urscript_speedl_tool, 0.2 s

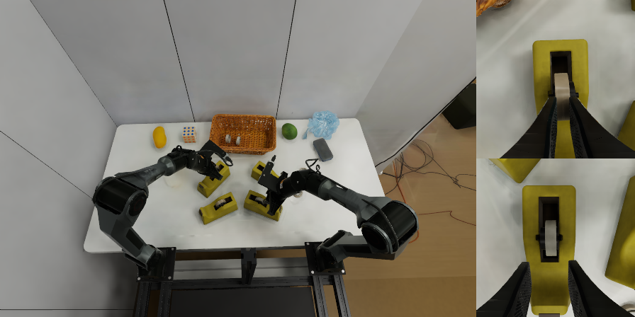R 95 857 351, -38 92 13, 37 2 93, 29. L -116 863 477, 28 91 32, 77 -2 -64, 10. Camera 974, -1 86 52, 100 2 0

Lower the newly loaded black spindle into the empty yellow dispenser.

speedl(in_tool([0.000, 0.000, 0.000, 0.00, 0.00, 0.00]), a=5) # right
rq_move(184) # right
speedl(in_tool([0.002, -0.009, 0.002, 0.00, 0.00, 0.00]), a=5) # left
rq_move(255) # left
